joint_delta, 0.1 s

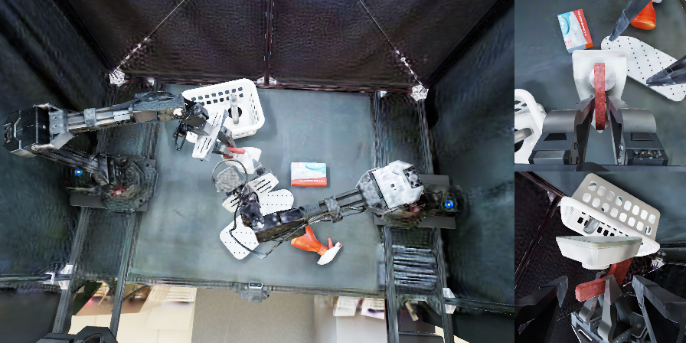R joints 21 28 -25 -60 92 69, 1 50 248, 83 25 -50, -48 79 -39, 62. L joints 18 -14 19 -18 59 -143, 54 88 238, -13 -48 -87, -97 26 0, 9. Camera -266 -4 1051, 31 2 -95, 6 -100 0

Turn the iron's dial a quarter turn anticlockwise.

R475496515502477518500 L500500500500500500491
